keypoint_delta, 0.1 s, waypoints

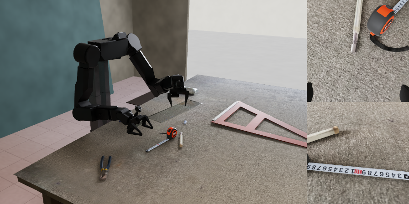R -41 722 1526, 78 36 -52, -56 0 -83, 100. L 151 644 1726, 1 71 -71, -100 2 1, 82. Camera 791, 0 34 94, 100 0 0

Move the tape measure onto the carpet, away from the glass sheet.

R502499503497500496502500503 L507499466488507519477507497
